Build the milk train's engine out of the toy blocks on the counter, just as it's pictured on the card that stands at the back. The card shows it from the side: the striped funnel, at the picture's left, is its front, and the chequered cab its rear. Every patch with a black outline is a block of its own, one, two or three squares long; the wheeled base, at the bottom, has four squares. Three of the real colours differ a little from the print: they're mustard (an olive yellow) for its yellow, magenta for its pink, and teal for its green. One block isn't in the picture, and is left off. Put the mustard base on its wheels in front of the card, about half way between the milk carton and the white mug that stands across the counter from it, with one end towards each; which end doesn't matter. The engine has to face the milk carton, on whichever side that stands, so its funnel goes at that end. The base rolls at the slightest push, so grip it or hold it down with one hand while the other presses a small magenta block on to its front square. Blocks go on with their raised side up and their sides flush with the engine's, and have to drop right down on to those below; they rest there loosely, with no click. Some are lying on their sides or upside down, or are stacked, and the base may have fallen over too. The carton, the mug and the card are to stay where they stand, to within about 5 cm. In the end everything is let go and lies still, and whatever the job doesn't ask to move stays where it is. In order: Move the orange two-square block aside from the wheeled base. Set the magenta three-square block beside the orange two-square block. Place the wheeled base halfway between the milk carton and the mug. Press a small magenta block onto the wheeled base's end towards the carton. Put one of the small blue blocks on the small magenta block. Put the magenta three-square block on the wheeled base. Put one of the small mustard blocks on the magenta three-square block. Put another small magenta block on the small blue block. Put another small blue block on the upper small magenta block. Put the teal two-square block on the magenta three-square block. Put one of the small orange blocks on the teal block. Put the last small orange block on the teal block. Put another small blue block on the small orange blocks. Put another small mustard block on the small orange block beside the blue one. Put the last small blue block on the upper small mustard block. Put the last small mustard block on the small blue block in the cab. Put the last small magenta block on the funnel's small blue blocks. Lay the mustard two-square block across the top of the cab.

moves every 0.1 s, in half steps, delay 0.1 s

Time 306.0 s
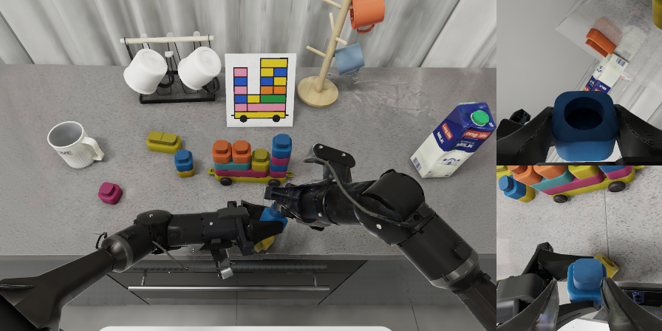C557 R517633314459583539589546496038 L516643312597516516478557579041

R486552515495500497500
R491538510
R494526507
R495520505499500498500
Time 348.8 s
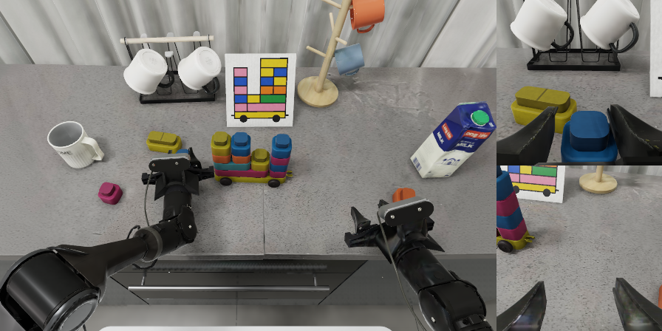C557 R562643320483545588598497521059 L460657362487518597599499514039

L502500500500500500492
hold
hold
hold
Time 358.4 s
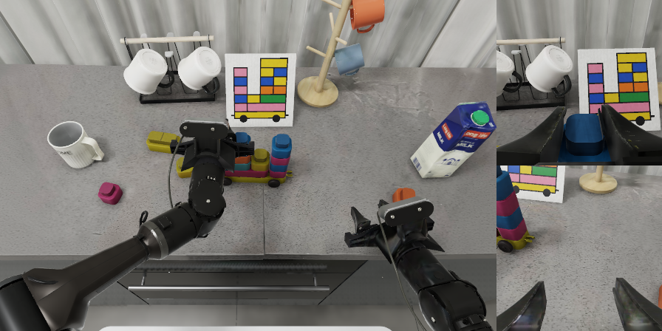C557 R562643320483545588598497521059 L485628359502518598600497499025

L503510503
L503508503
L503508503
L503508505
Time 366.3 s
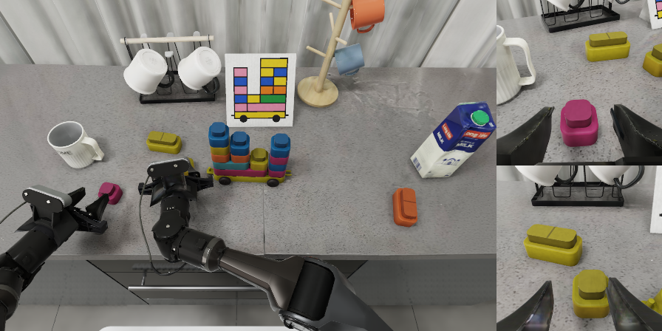C557 R461656353487534593599501513047 L416657333524537590596501474045

R507502498 L497488505505496495500
R500506498 L500492502
L502496500
hold
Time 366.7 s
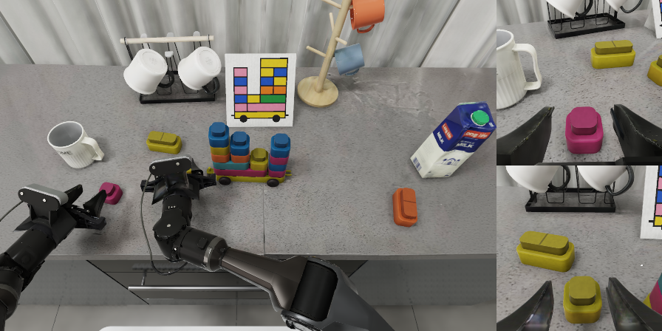C557 R462656353488534593599500512047 L416655333523534591597500475045

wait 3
R495516511500500500491
R494530523498500500491
R492542533498498500495
R492548541
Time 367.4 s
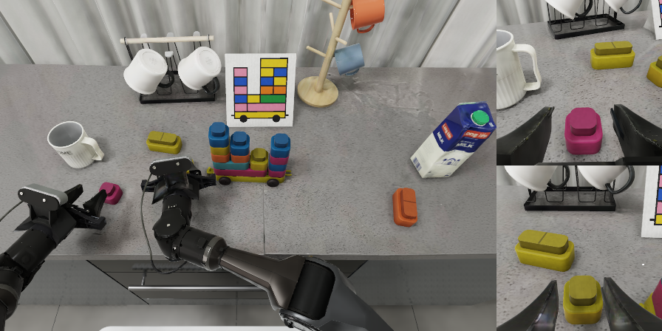C557 R462659355489534593599499512039 L416655333523534591597499476045

R491542539
R492532533
R492520525
R491512518
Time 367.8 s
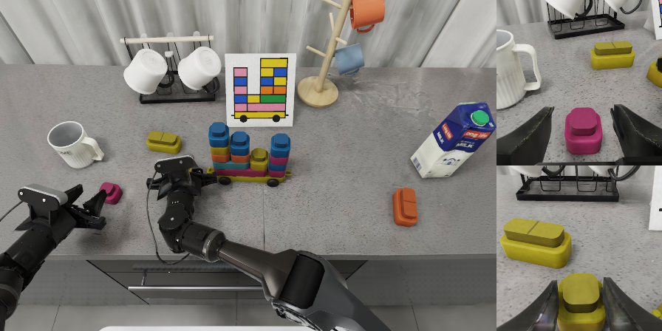C557 R461666360489535593599499512038 L416655333523534591597499476045

R493504513
R494500509
R495498505500498502492
R495498505500498502492
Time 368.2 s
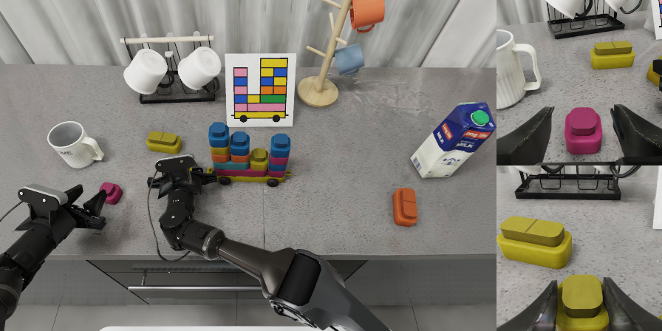C557 R461667361489535593599499512034 L416655333523534591597499476045

R497498505
R497498505
R497500503
hold
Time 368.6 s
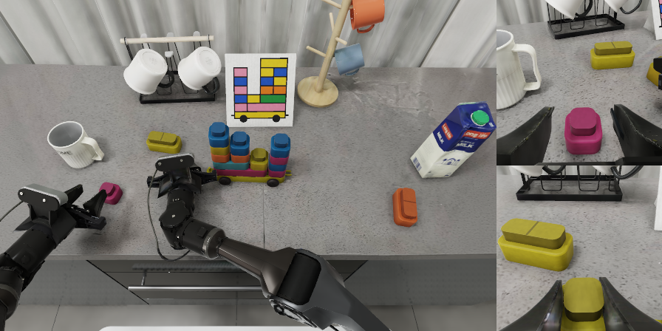C557 R461666362488535593599500513031 L416655333523534591597499476045

hold
hold
hold
hold
R500500500500500500469
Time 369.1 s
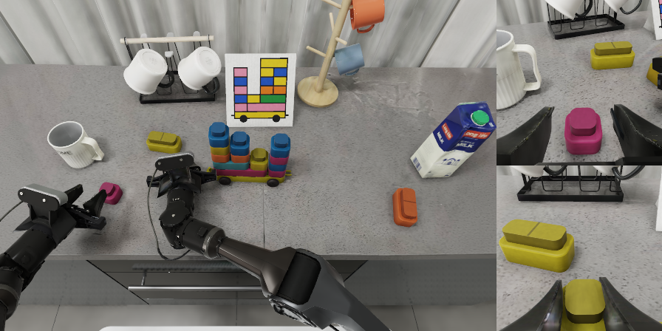C557 R461667362488535593599500513031 L416655333523534591597499476045

R500500500500502500469
R500500500500500500476
R500500498500500500476
R502500499500500500476
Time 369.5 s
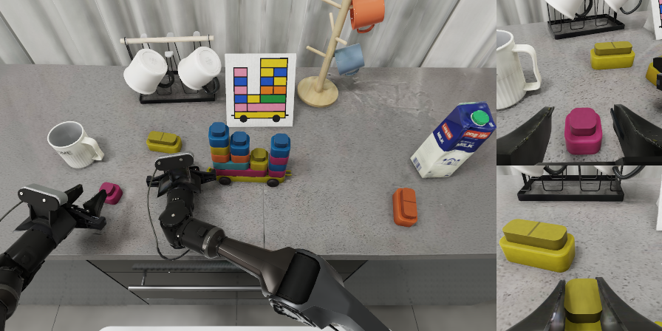C557 R460667362488535593599500513025 L416655333523534591597499476045

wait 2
R502480499
R500458500
R514434477500502498490
R530412454500504500490
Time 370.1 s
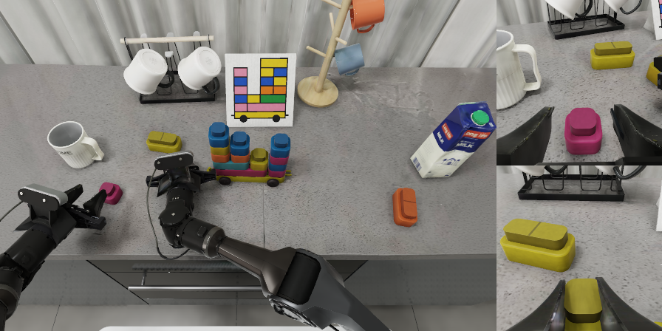C557 R461664361488536593599499513025 L416655333523534591597499476045

R544416437
R546434431500504502490
R546454431498504500490
R551464436
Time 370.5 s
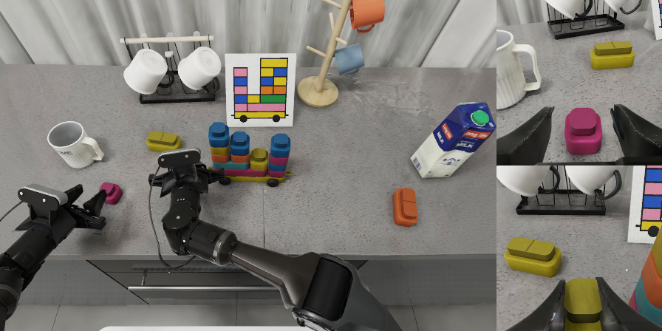C557 R469651351490536593599499511025 L416655333523534591597499476045

R555468441500504498490
R559470444502506500490
R571456452504508499490
R583444454505510497490
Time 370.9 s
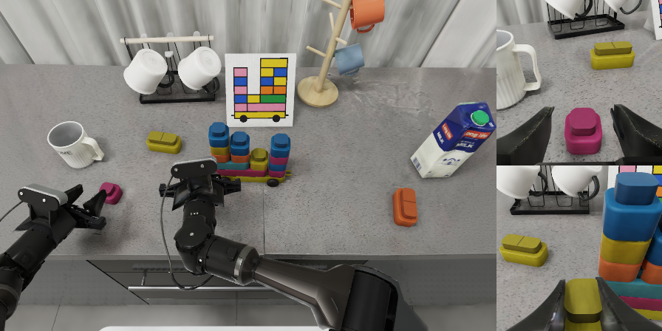C557 R479644341492537593600501509025 L416655333523534591597499476045

R580424484505512497490
R573410514505514497490
R567414537501514494490
R568420550499514494490
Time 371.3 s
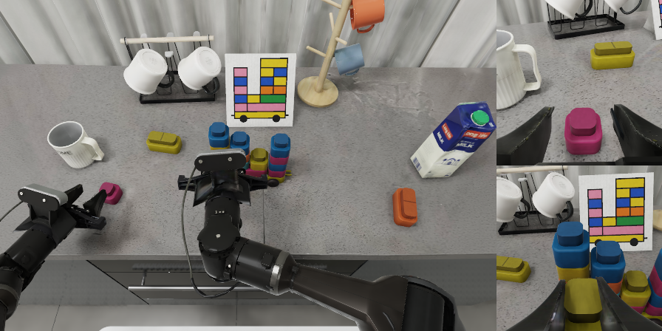C557 R492627341497534594600503502025 L416655333523534591597499476045

R544460546499510494490
R518498535500504492490
R495522528500500492490
R488530524498498493490
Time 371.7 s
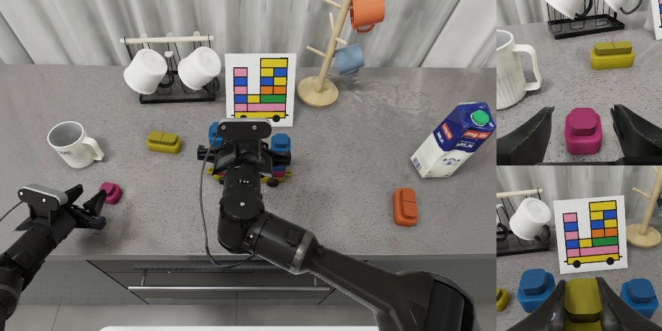C557 R500619346503533594600503495025 L416655333523534591597499476045

R486532525498498493490
R481534526499496494490
R479536526499496494490
R478534521499496494490
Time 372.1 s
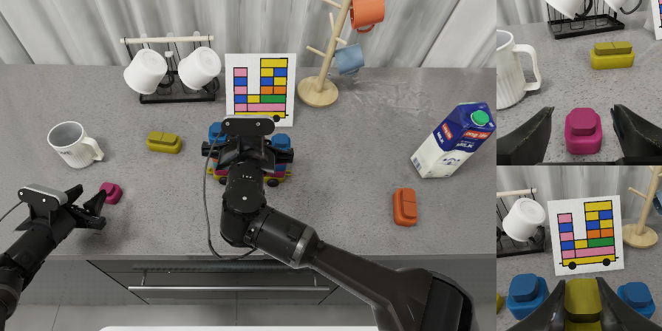C557 R501620349504534594600503494025 L416655333523534591597499476045

R479530518499496494490
R478526515499496494490
R478524513499494494490
R478524513499494494490
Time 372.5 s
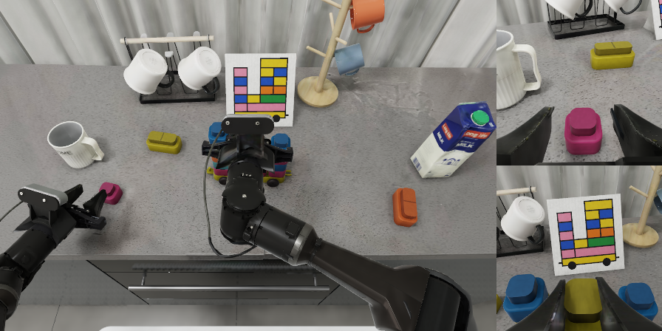C557 R501621350505534594600503494025 L416655333523534591597499476045

R479524511499496494490
R482520508499496494490
R488508505
R495498503
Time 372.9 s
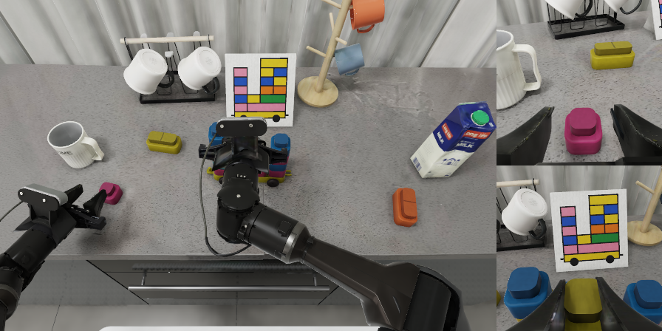C557 R499625351504535594600500496025 L416655333523534591597499476045

R500494500
R502496500
hold
hold
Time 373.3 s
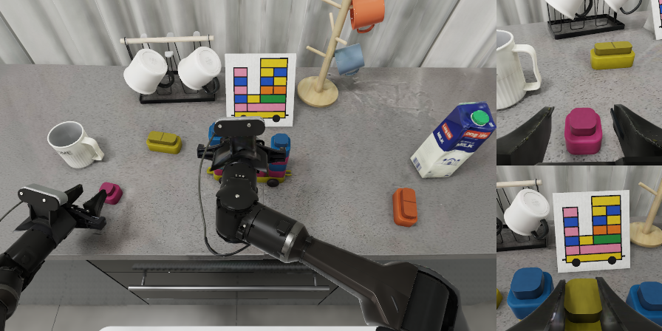C557 R499625351503534594600500497025 L416655333523534591597499476045

R498498516
R497500528
R496504534
R496508524
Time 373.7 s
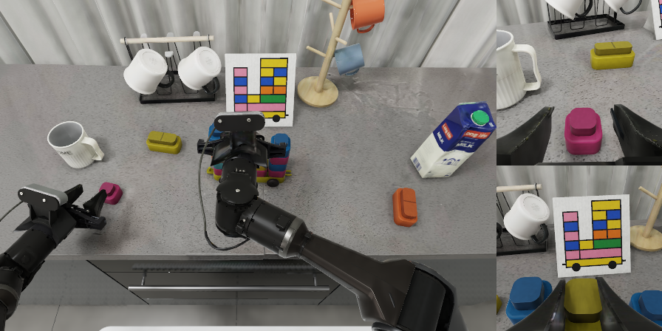C557 R499624355504533594600499496025 L416655333523534591597499476045

R495508519
R494508517
R494506517
R496508516498498501490
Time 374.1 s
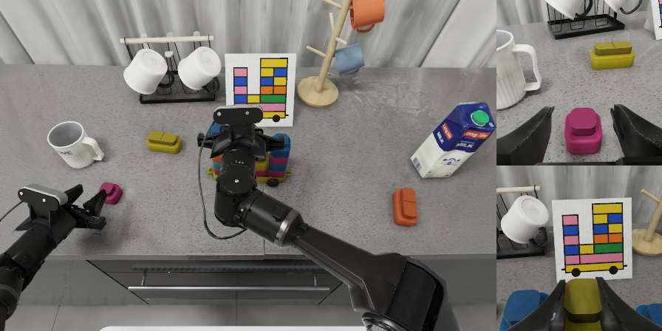C557 R498624358504533594600499496025 L416655333523534591597499476045

R494512509
R491516502499498504490
R492514498
R495512497
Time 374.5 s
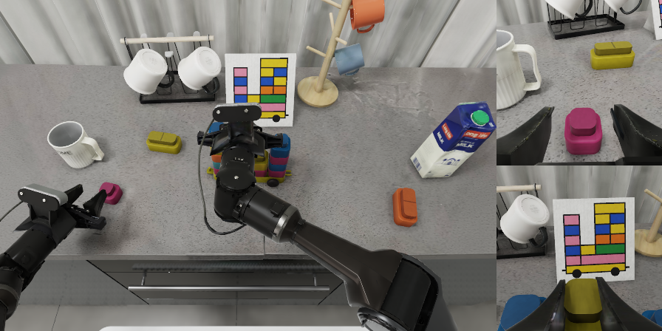C557 R498625360503533594600499497025 L416655333523534591597499476045

R497510497
R497508497
R497508497
R497508497
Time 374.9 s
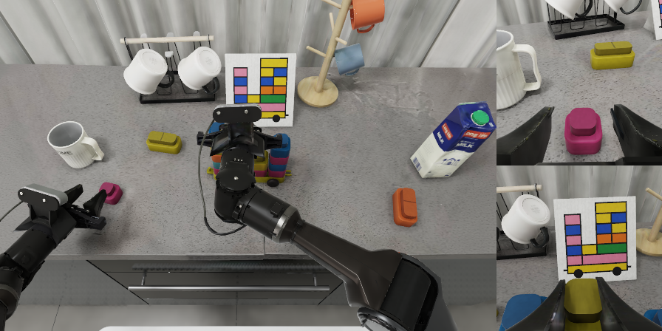C557 R497626360503533594600500497025 L416655333523534591597499476045

R497506497
R499504498
hold
hold
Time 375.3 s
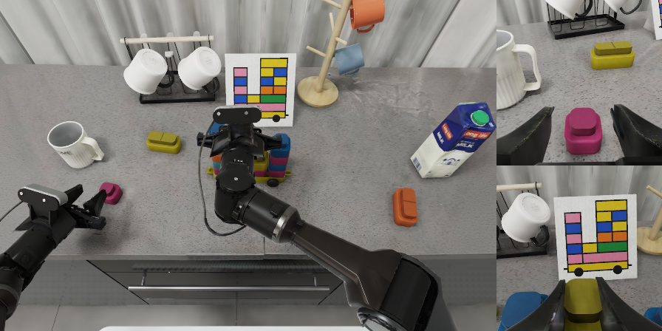C557 R497627359503534594600500497025 L416655333523534591597499476045

hold
hold
hold
R499498498
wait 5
R500504502
R497510503498500500490
R495516503
R495520505497500497490
R495524503
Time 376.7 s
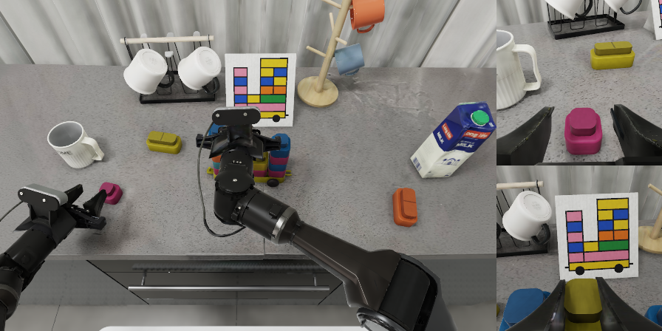C557 R497628359503534594600500497025 L416655333523534591597499476045

R496524501498500500490
R498518500
R498512500
R498508501
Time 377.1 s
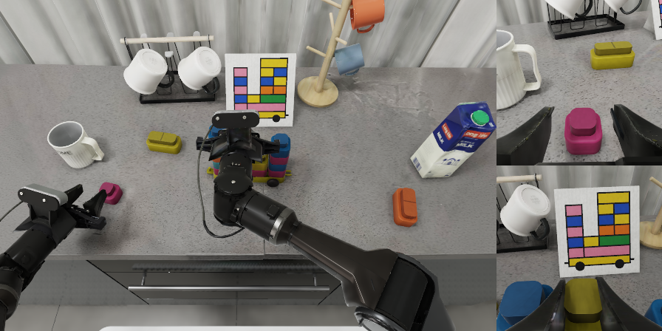C557 R497630359503535594600500497025 L416655333523534591597499476045

R498506501
R498504501
R498504501
R498504500
hold
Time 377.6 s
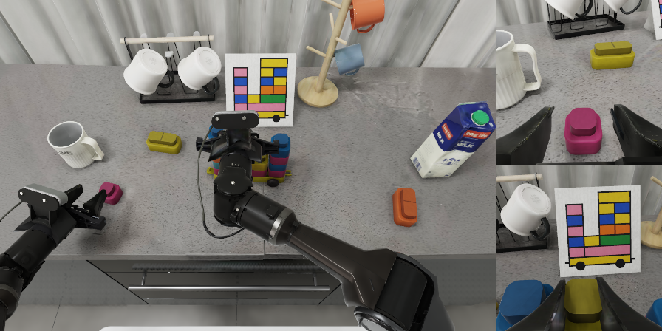C557 R496630359503535594600500497025 L416655333523534591597499476045

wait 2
R500502500500500500514 L503512513500500500494
R500500500500500500512 L506524526500500500494
R500492500500500500509 L508538535
R500482500 L505548538
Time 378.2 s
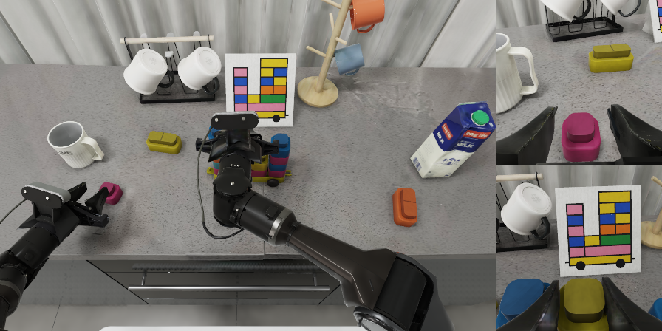C557 R496631359503535594600499497036 L417657337524533591597499475040

R499468485 L507544532
R499454469 L507536529
R529454464492498498500 L507526520
R560454465484496496500 L506520516
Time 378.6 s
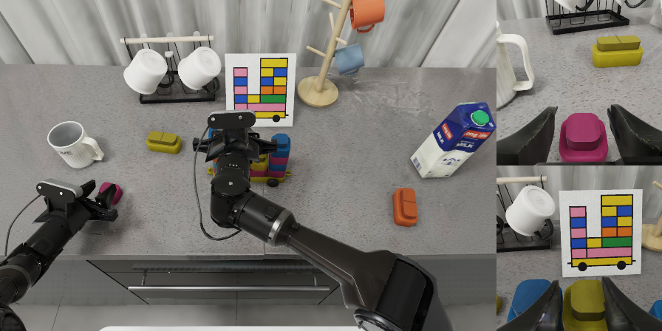C557 R495627356501535594600498500036 L418663341522534591597498477040

R559466479486498497500 L504512509
R569484488483496494500 L505508505
R576500492480490491500 L504506501499504504500
R568504492480488491500 L506504501
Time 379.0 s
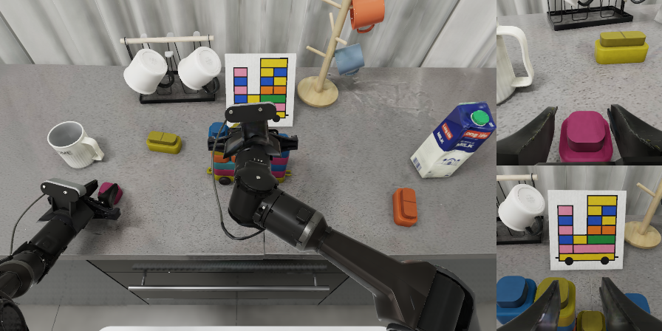C557 R507622353501544590600494501036 L418664342522534591597498478040

R567506487481484495524 L506504501499504504492
R566510483482480498524 L506502501499504504492
R551512486486482499511 L506502501
R547516483489482502500 L506500501
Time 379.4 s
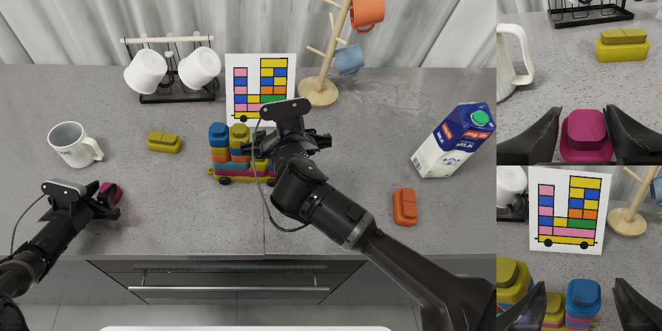C557 R521622350498552585599490508059 L417665342521535591598498478032

R549524477489478503500 L506500501
R531520483492482506500 L506500501
R528522478494482509500 L506500501
R531526475496482509500 L504498501
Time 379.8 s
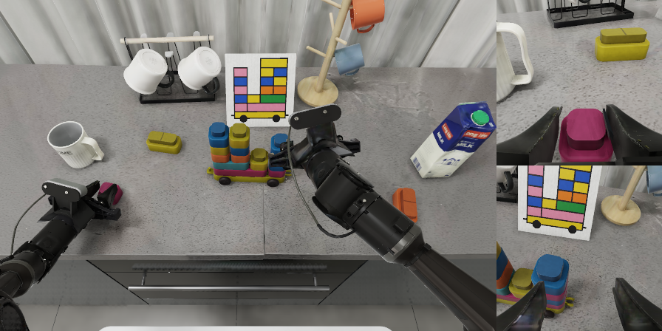C557 R530625346493556582598489515059 L418665342522536591597499477032

R537534468495482511500 L502498500500504500468
R535534467497484512500 L502498500500502500468
R528532468499486514500 L500498500500500498475
R526530471502486517500 L500498500500500498475
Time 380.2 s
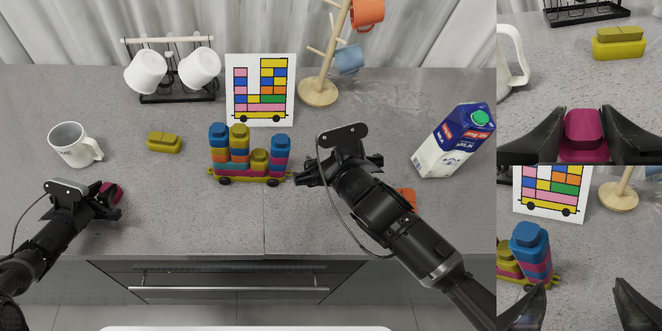C557 R541630338488558580597490522059 L418665342523536590597500476026

R521528472504488517500 L500474502500500498475
R518524476506490518500 L500452502
R509518482506492518500 L506440526501500506490
R503512488508494518500 L511440548499498514490
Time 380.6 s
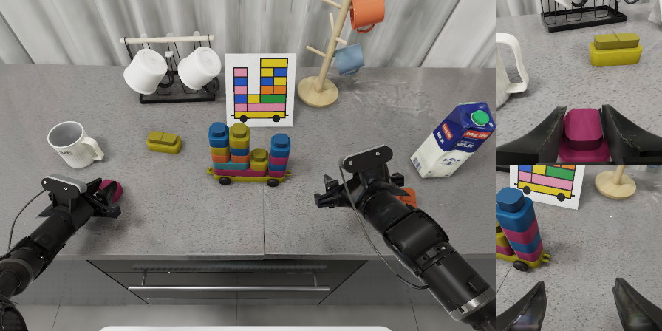C557 R549635331484557580596492525059 L419660344524536590597499474026

R499510494508496518500 L513444563498496518490
R497506497508496518500 L519446564498494518490
R496504499508498518500 L521448565500492516490
R496502501508498516500 L524452563501492515490
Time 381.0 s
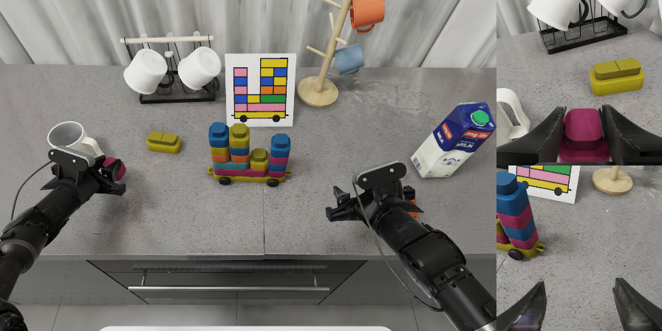C557 R553638327482555582596492526059 L424651355522537590596509473026

R490500506508498516500 L513468548499490512490
R490500508508498518500 L516464545502488511490
R492500508508498518500 L520456546503488511490
R494500507508500518500 L527446552505488512490
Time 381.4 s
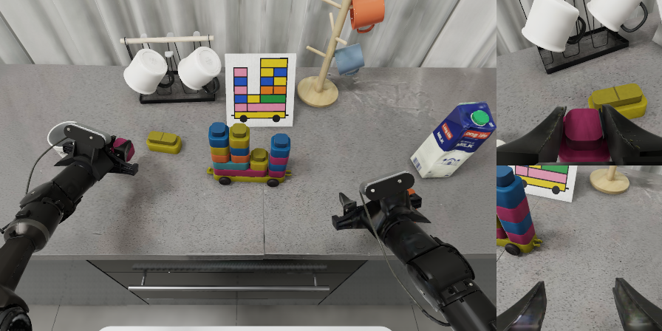C557 R556639325482553583596492526059 L430646364520538591595514473026

R491498510508500518500 L517452539504488509490
R491496512508500518500 L518450535506486508490
R490496514508502518500 L523446534508486510490
R493494513508502518500 L530436538510486511490
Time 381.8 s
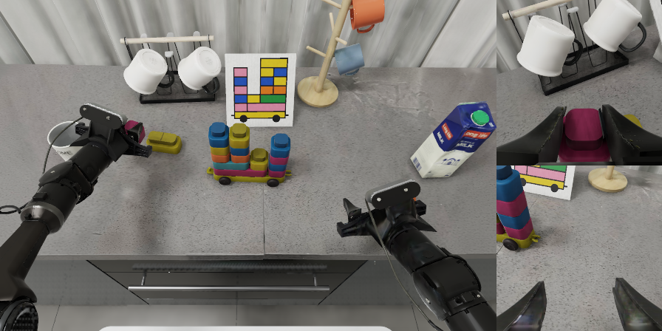C557 R558640323482551584596492526059 L437639371517535592595517475026

R490494516508502518500 L518446527508486508490
R490492516508502516500 L521444522508486508490
R490492516508502518500 L528440519508486508490
R492492515508502518500 L538430522510486511490
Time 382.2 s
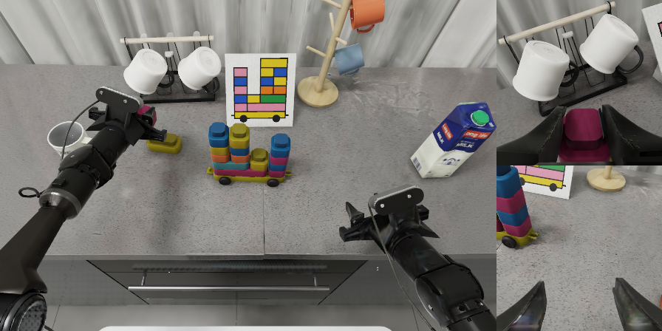C557 R559641321482550585596492525059 L444632377514532594596519479026

R491492518508502516500 L523440514508488510490
R489492518508502518500 L525438508508486508490
R491492518508504516500 L532434506510486511490
R493490519508504516500 L542424506512486511490
